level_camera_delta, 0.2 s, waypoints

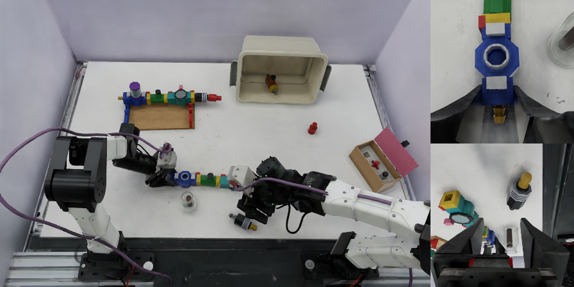R 108 867 331, -59 79 19, -30 1 -96, 55. L -120 931 444, 86 51 -3, -3 -1 -100, 30. Camera 954, 1 85 52, 100 -1 0

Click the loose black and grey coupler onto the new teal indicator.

R485510482503517511500 L501499500499500499471
